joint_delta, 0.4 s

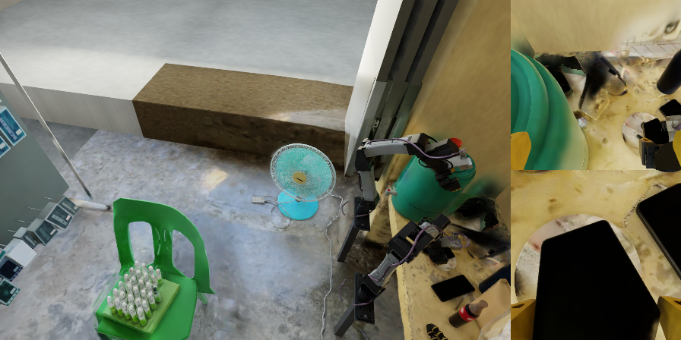R joints 48 98 62 -24 27 38, 323 15 81, 62 2 -78, 4 -100 1, 79. L joints -21 67 101 -70 -18 -12, 272 178 404, 83 1 -56, 0 -100 -2, 94. Camera -363 -806 1328, -15 67 -73, 98 22 0

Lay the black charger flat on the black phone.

R353435431584360298459
